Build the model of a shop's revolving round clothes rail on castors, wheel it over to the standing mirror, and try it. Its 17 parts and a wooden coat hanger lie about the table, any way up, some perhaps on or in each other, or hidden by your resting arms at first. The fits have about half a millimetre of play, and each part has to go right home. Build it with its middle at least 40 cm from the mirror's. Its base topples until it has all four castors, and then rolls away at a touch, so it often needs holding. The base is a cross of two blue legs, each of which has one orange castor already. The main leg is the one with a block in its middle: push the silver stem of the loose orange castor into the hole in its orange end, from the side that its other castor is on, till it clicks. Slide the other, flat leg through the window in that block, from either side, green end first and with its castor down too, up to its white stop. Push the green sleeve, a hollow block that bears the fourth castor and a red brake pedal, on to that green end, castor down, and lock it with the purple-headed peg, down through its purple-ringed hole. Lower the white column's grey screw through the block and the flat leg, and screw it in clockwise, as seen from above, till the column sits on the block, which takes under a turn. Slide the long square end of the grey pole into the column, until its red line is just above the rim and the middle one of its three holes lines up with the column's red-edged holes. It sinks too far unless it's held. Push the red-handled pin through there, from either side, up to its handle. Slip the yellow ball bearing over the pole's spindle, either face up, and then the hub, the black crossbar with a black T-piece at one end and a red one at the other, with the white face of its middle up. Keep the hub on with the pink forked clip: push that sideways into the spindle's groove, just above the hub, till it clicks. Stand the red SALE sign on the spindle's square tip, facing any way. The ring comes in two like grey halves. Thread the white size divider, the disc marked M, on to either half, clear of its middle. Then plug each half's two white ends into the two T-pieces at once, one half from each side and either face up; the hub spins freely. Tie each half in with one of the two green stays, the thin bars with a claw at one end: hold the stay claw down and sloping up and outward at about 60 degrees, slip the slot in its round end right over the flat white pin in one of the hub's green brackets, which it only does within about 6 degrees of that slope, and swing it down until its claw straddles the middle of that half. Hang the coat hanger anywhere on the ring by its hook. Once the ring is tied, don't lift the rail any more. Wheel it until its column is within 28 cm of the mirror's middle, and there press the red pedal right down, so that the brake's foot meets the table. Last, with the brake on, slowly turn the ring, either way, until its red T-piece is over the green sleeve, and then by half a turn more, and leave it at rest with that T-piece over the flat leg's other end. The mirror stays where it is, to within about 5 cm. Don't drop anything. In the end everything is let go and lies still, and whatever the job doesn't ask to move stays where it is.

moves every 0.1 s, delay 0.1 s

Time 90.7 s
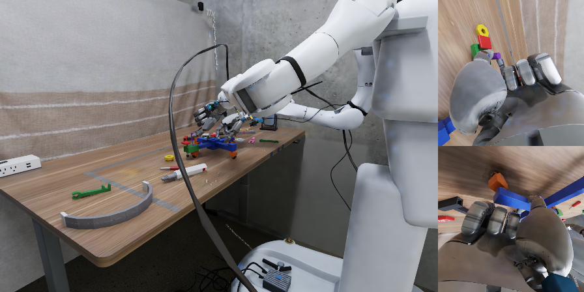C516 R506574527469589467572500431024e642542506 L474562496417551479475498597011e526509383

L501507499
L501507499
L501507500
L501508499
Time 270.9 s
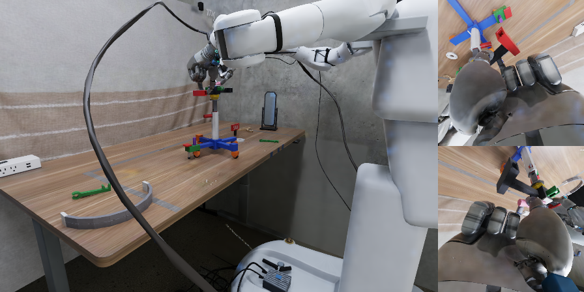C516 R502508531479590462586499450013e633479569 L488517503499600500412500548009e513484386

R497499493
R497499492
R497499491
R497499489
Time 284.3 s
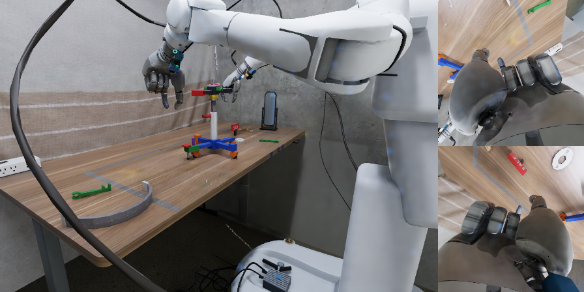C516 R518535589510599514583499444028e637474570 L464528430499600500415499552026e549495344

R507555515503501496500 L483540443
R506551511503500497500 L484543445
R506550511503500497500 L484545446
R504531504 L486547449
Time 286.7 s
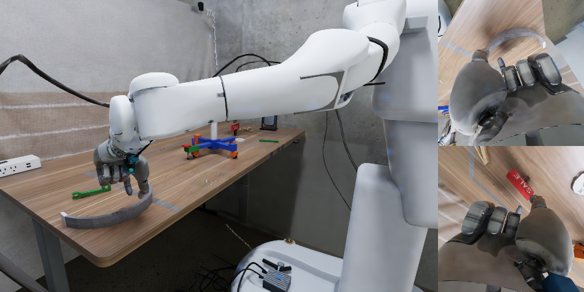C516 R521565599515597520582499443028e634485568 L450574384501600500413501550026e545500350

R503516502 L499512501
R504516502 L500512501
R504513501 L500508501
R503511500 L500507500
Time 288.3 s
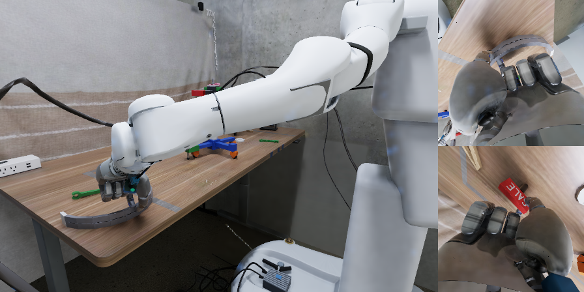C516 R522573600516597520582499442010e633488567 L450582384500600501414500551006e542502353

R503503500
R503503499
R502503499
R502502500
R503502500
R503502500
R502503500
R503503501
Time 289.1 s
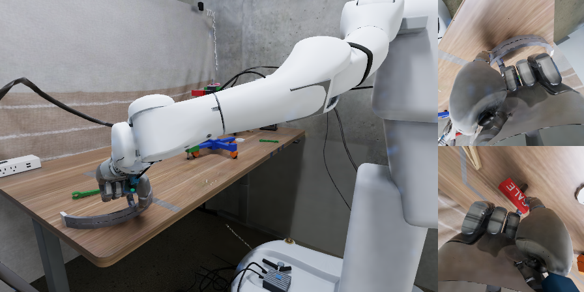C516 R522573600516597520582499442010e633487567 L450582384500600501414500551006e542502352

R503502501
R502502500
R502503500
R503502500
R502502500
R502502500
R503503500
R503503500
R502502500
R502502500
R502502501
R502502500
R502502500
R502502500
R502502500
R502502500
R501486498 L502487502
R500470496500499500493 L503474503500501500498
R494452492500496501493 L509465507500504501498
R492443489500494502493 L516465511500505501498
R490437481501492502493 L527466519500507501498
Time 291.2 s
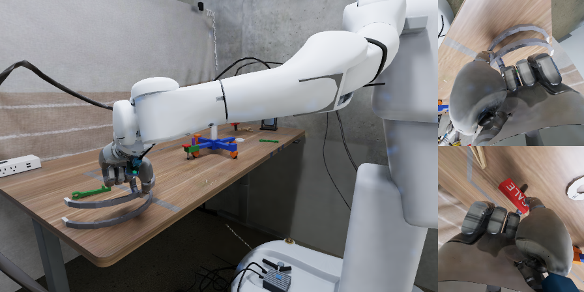C516 R522560596516597520584497446010e635482568 L454570388501600501416500554006e548500348

R490434477501491502493 L534466524499509500498
R488433471501489503493 L540465528499511501498
R488433471501488503493 L541464530500512501498
R488435468500487502493 L542464531500512501498
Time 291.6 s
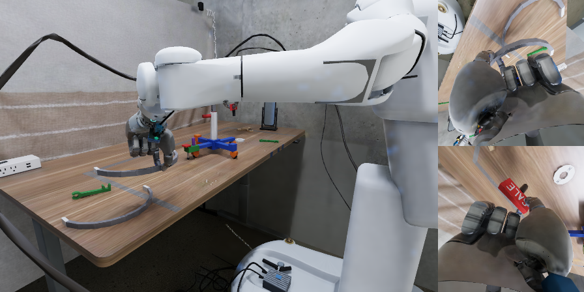C516 R519539586513597522590498457010e637475570 L467558398501600501423500564006e556498341

R488436467501487502493 L541464531500511501498
R487437465501487503493 L542463532500511501498
R485438461501486503493 L541463531500512501498
R485440459501485503493e482488499 L541463532500512501498
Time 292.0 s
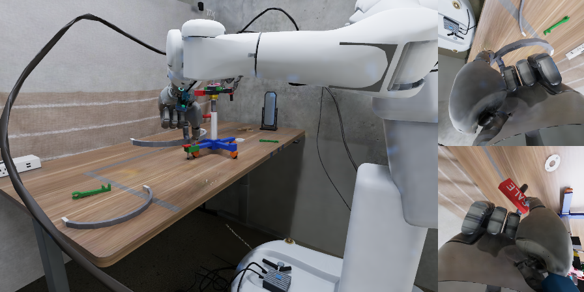C516 R516517572508597523597498474010e635468571 L484544411501600501435500576006e562495336

R485442457501484503493e478488498 L540464532500511501498
R484446454500483502493 L541464532500511501498
R484449453500483502493 L541464532500512501498
R483453449500482503493 L540464532500512501498
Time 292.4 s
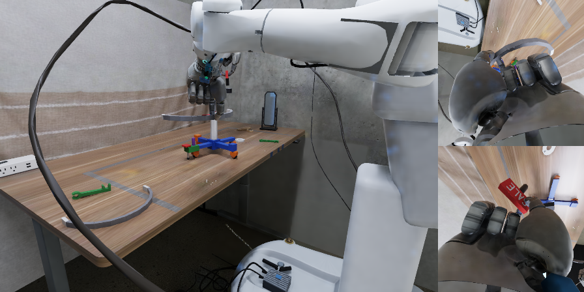C516 R511496554502597525600499497010e626463570 L501529424502600501448500585006e563492334

R484457447501480503493 L540465532500511501498
R483467443501479502493 L538466530500511502498
R482473441500479502493 L537467529500511502498
R484487443500480502493 L521480517500506501498
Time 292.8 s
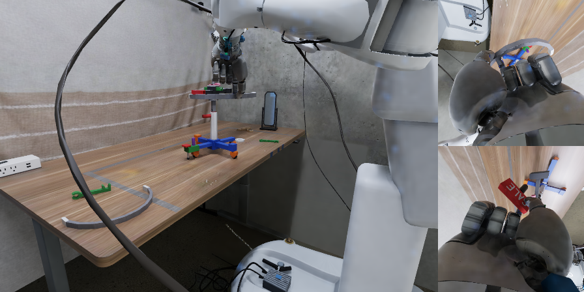C516 R504482532492597524597502525010e614457566 L518516436502600501462500592006e561487334

R485498448500482501493 L506492506
R489509460500486500493e479496489 L498498500
R492515470500490501493e487499492 L499498500
R496518486500495500493 L499498500
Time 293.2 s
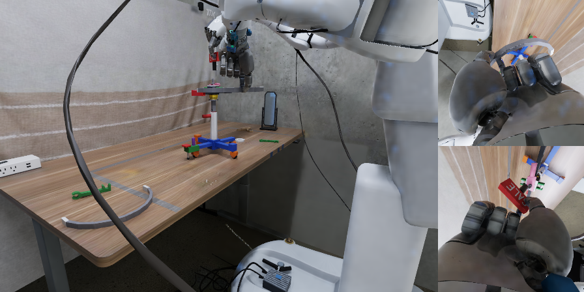C516 R499483513485597521588503546010e603455561 L521513439501600500465500594006e559485335

R499519493 L499498501
R500513497 L499498501e499505502
R501505498 L499498500e499505502
L500498501
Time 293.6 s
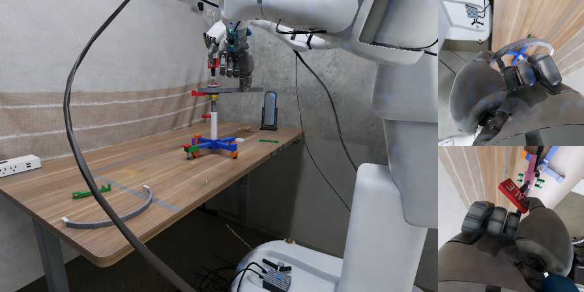C516 R499488510485597521587503549010e602457561 L521513439501600500465500594006e559485335

hold
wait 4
R500501500501499501493
R500501500
R500502499501500501493
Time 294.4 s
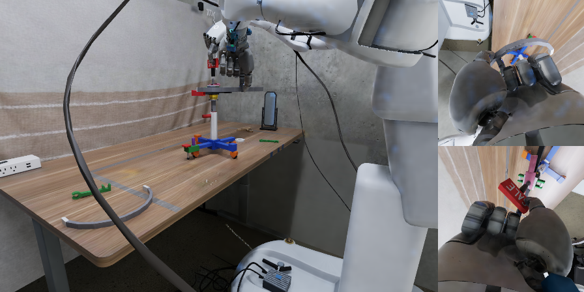C516 R498488511484596522587503550010e603457561 L521512439501600501465500594006e559486335

R500503499
R500504499
R500505500
R500507500500501501493
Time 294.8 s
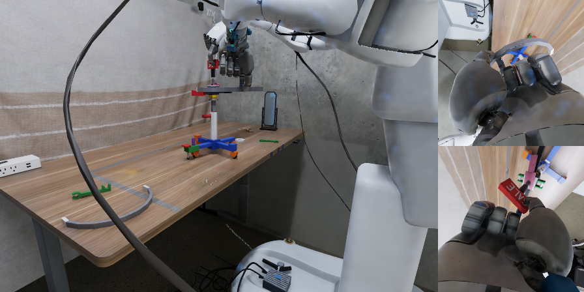C516 R498489510483596522587504550010e603458561 L521512439501600501465500594006e559486335

R500508500
R501508500
R501508500
R501509500
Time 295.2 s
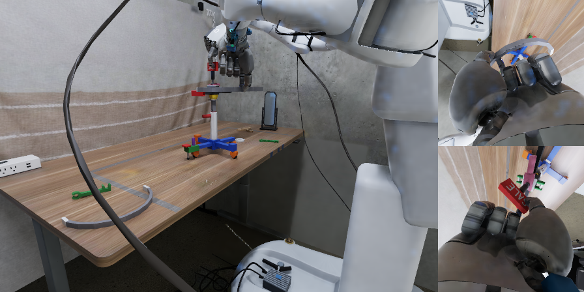C516 R498492510483596522587505549010e604459562 L521512439501600501465500594006e559486335

R500509500
R500506500
R500503500
hold
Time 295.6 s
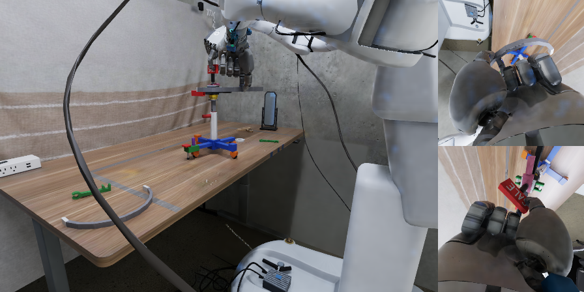C516 R498494510483596522587504549010e604461562 L521512439501600501465500594006e559486335

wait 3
R500501500500500500521
R500501500500500500521
R501501500500500500513
hold
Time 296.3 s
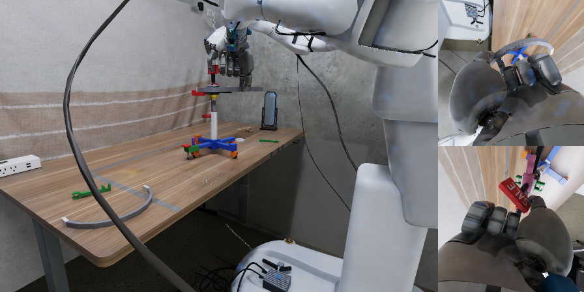C516 R498494510483596522587504549024e604461562 L521512439501600501465500594006e559486335

hold
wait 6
R502487497
R505473494
R505463492
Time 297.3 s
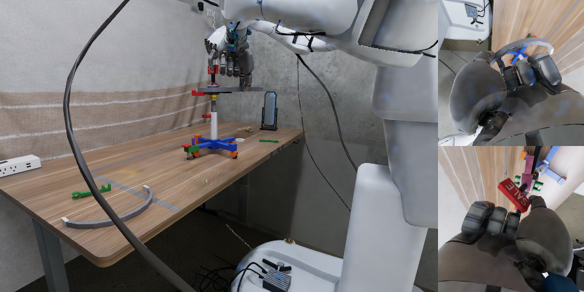C516 R499493510484596522587504548025e604460562 L521512439501600501465500594006e559486335

R504462491
R499464502499501501500
R495464512498503500500
R491471531496507500512
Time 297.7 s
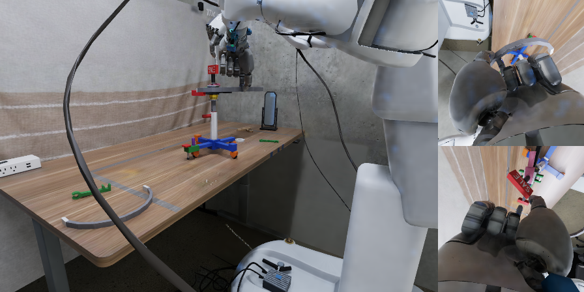C516 R501479510484596521588504547025e604454561 L521512439501600501465500594006e559486335

R489478543494509500512
R491494556491513499514
R494506562490515498510
R501523560490515497512
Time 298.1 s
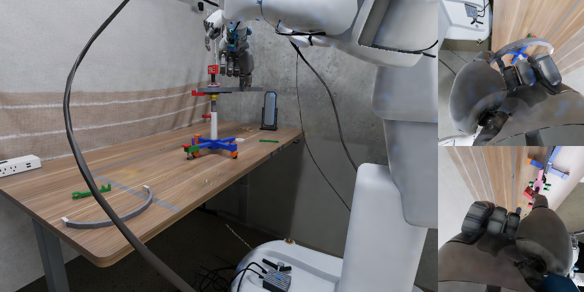C516 R497473527487598514594507534042e606453562 L521512439501600501465500594006e559486335

R506533556490515498509
R511543550490514498510
R515549546490513497507
R518554538491512497509
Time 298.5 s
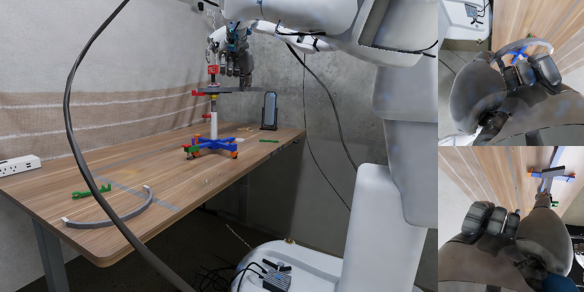C516 R499486549491600502599509513055e616460567 L521512439501600501465500594006e559486335

R520557534492511497507
R522560529493510497508
R523562526493510497506
R525565522493509497505
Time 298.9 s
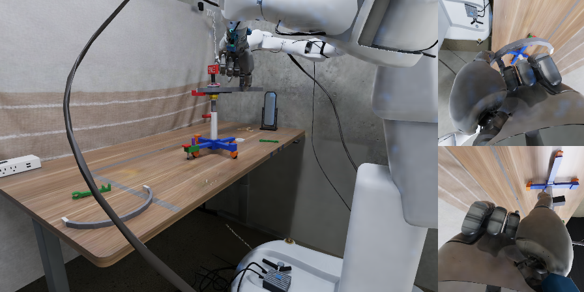C516 R506507562492599492600508497065e628469570 L521512439501600501465500594006e559486335

R527566521493509497500
R528567519494508497500
R528568517494508497500
R528568513494507497500
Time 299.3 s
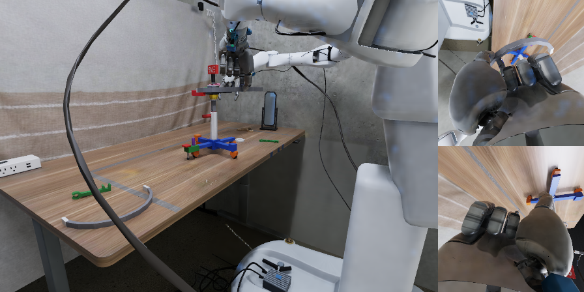C516 R515531570492598484599505484068e638477570 L521512439501600501465500594006e559486335

R530569513494507497500
R529566509495507498500
R529564507496506498500
R527558504496504497500
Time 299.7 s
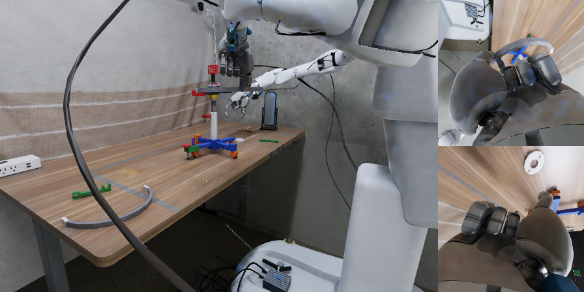C516 R525556575491597478597503475068e645484568 L521512439501600501465500594006e559486335

R526554503496504497500e506522493
R514532500498502499500e504516495
R505513496
R498499498
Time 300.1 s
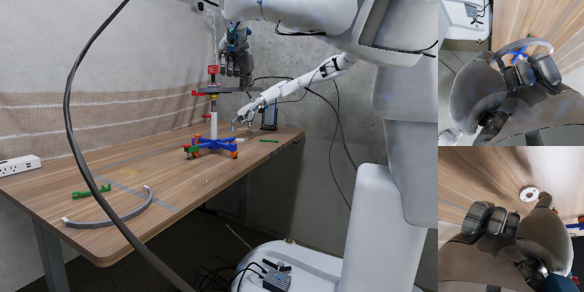C516 R533573576493597476596500471068e647489566 L521512439501600501465500594006e559486335

R497498499
R498499498
R498499498
R498499499
R498499499
R498499499
R498499499
R498499499
R498499498
R499499499
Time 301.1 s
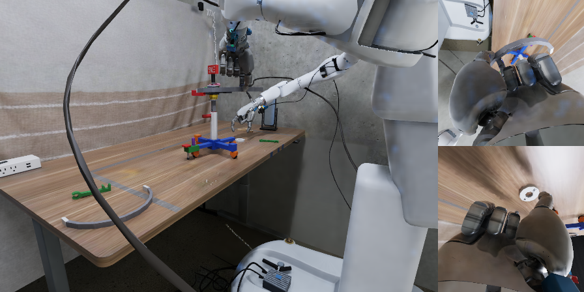C516 R533573576493597475596500471068e647490566 L521512439501600501465500594006e559486335

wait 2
R499508496
R498515494
R499515494
R501514495
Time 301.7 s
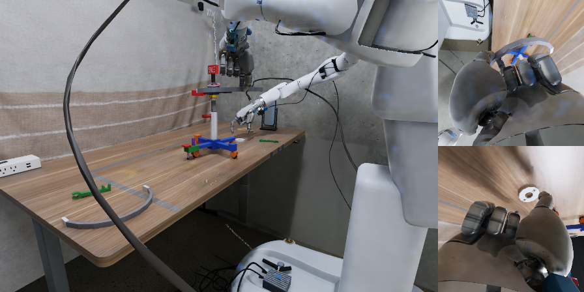C516 R532575575492597475596501471068e646491566 L521512439501600501465500594006e559486335

R500512496
R500512496
R500509497
R501508497
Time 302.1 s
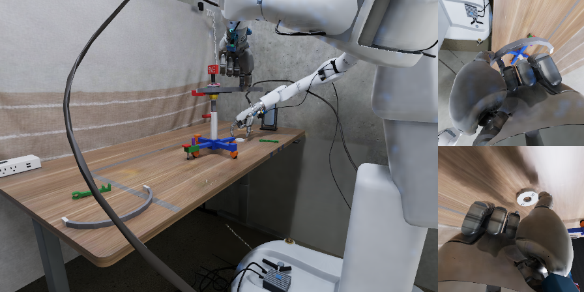C516 R532579574492597475596500471068e645493565 L521512439501600501465500594006e559486335

R501509497
R501510497
R500510497
R500507498
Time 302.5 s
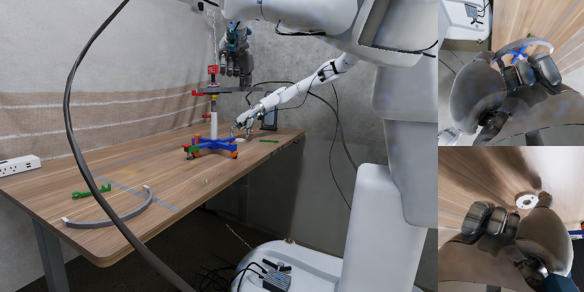C516 R532582573492597475596501471068e644494565 L521512439501600501465500594006e559486335

R501504499499501499493
R501502500499501500493
R501502499
R501501499
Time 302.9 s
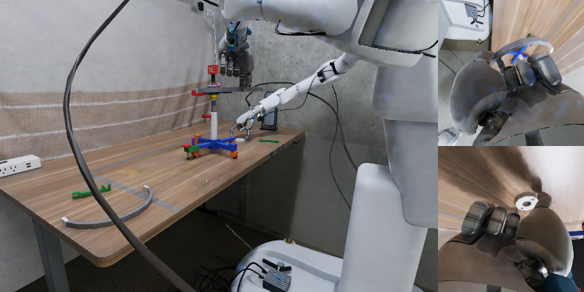C516 R531583573492596475595500470064e644495564 L521512439501600501465500594006e559486335

hold
hold
R501501500500500499492
R501501500500500499492
hold
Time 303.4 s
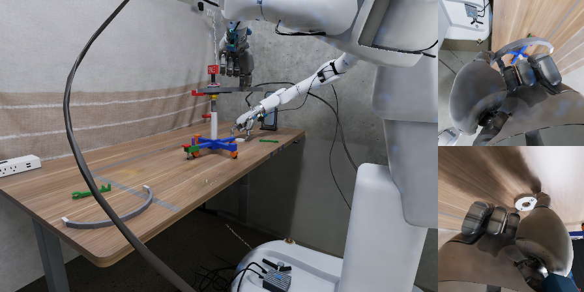C516 R532583572492596475595500470056e644495564 L521512439501600501465500594006e559486335

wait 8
R500501500
R500502500
R500502500
R500502500
R500502500
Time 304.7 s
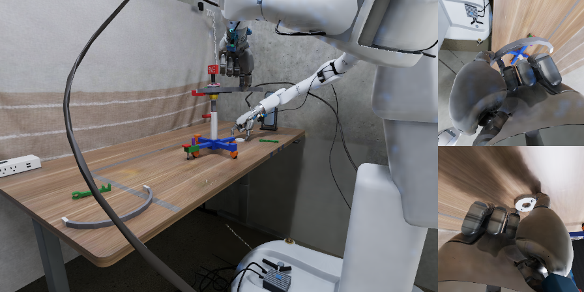C516 R532584572493596475595499470056e644495564 L521512439501600501465500594006e559486335

R500503500
R500503500
R500500500
hold
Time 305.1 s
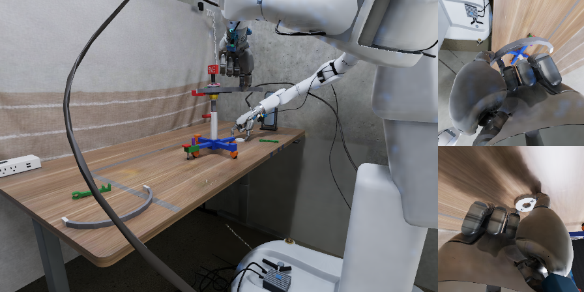C516 R532584572492596474595500470056e643495564 L521512439501600501465500594006e559486335

hold
hold
hold
R501501501500500500460
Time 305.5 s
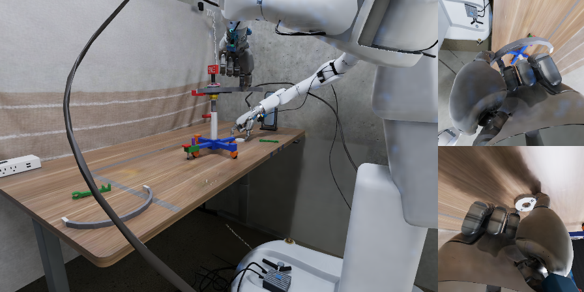C516 R532584572492596474595500470056e643495564 L521512439501600501465500594006e559486335

R501500501500500500460
R500501501500500500460
R500501501500500500460
R500500501500500500460
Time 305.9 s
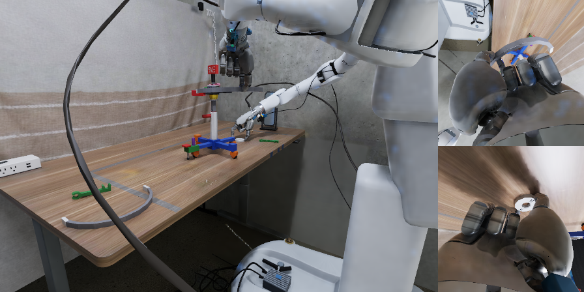C516 R532584572492596474595500470050e643495564 L521512439501600501465500594006e559486335

R500500500
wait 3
R503488496498500500490 L500500500502501501498
R507475491497499500490 L500500500503501501498
R513468480493498500490 L500500500504501500498
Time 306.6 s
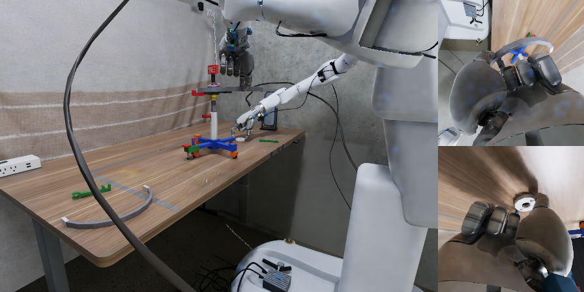C516 R533581571493596472596498471050e645494565 L521512439500600503466498594006e559487335

R517468470489497500490 L500501500504501500498
R523471457484495499490 L500501499504500501498
R527473449480494499490 L501501499504500501498
R525473446478493499490
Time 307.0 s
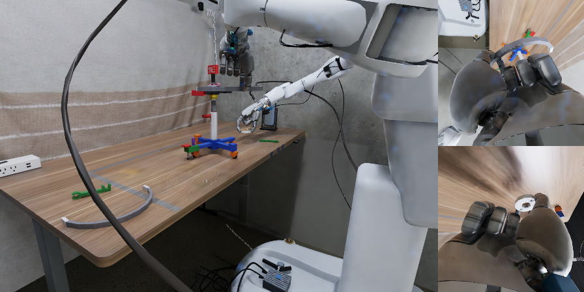C516 R539568556495589454597493476050e652489566 L521512439499600508466492594006e561489335

R524474445477492499490
R519471445476492499490
R517470445475492499490
R513469444474491501490e498518495
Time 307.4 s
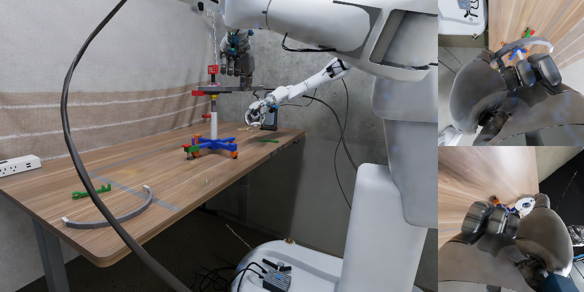C516 R547554534502567426599487490050e655489565 L521512439499600510466491594006e562490335

R510468442474491501490e495523493
R504466443473491502490
R500464444472491503490
R494463445471492503490
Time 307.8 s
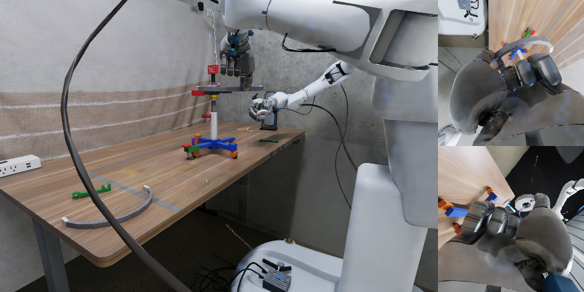C516 R550539512511535407599489507050e652498562 L521512439499600510467491594006e562490335

R491463446470492503490
R484462450471493504490
R478463453472494504490
R478468461476495504490
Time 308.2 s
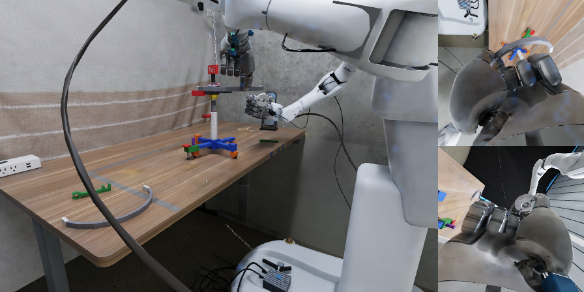C516 R544523493519495402598500519050e642510556 L521512439499600510467491594006e562490335

R480474466481496503490
R486485474488498502490
R493492478493499501490
R496497489497500500490
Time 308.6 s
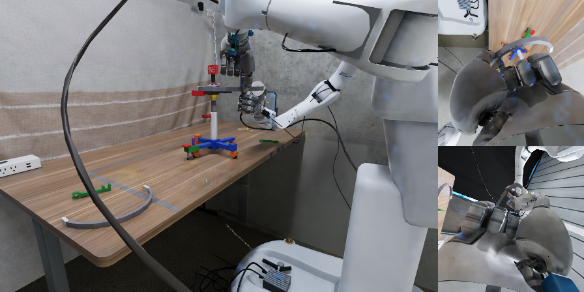C516 R538514480525474407597509523050e632520548 L521512439499600510467491594006e562490335

R499499496
hold
hold
R500500497
R501499494
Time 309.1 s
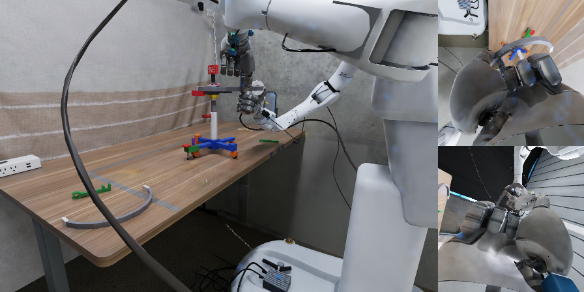C516 R537513478525473407597509523050e631521546 L521512439499600510467491594006e562490335

R502499493
R502500493500499500490
R502500493
R501500492
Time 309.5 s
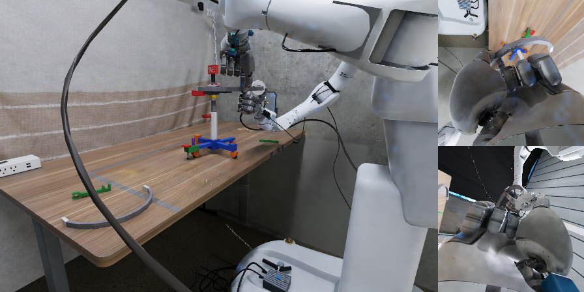C516 R538513476525473407597509524050e631521546 L521512439499600510467491594006e562490335

R501500492
R502500492
R502500493
R502500493
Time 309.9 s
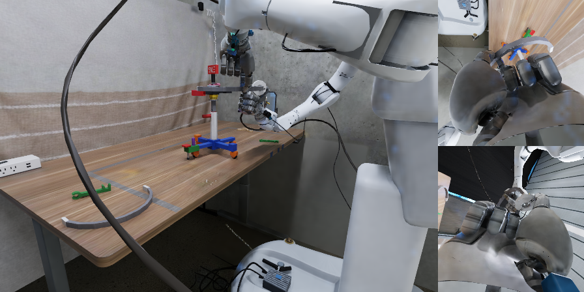C516 R538513473525473407597509524050e631521546 L521512439499600510467491594006e562490335

R502500492
R502500492499501500490
R502500493499504500490
R503500493500506500490
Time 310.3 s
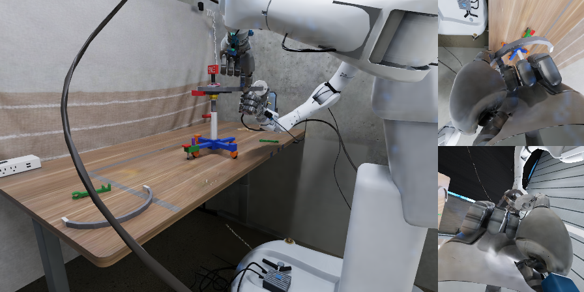C516 R539513470524473407597509522050e632522545 L521512439499600510467491594006e562490335

R503500494500506500490
R502500495499508500490
R502500495499510500490
R503500495499510499490
